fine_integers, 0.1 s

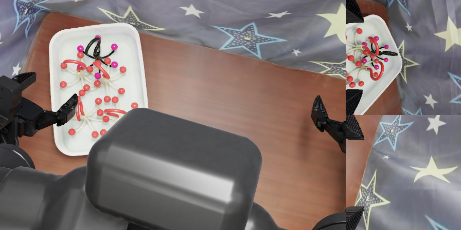R 383 -321 223, 80 24 -55, 29 -96 0, 105. L 263 325 204, 78 -23 -58, -26 -97 3, 105. Camera 38 -6 1179, 21 5 -98, 23 -97 0
38288,-32092,22326,-26245,-3893,-14132,10520,26338,32491,20414,26523,-3226,13507,10520

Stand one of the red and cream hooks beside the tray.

38007,-31063,22225,-26219,-4240,-13971,10520,25835,32466,20340,26978,-2898,13304,7343
